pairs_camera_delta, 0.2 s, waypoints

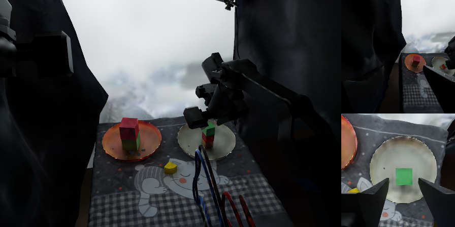R 124 36 809, -12 55 83, 94 -21 27, 53. L -243 -76 426, -12 -2 99, 99 -9 12, 72. Camera 624, 0 -79 -61

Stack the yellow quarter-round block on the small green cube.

R: position x=-14 y=-12 z=-34 rotation rx=+0.4 ry=-3.6 rz=-2.8 grip=-1 | L: rotation rx=+0.1 ry=+0.0 rz=+0.0 grip=+1
